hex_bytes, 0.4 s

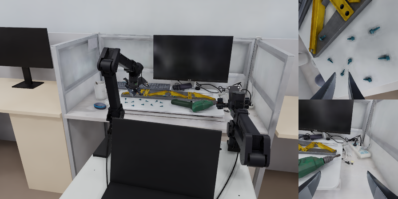R 459 482 1133, 21 11 97, 98 -11 -19, 88. L -107 531 1339, -9 88 47, 65 41 -64, 23. Camera 593, 0 39 92, 100 -1 0

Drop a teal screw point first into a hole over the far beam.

80080080080080080000084680889564A5E6A66C0D
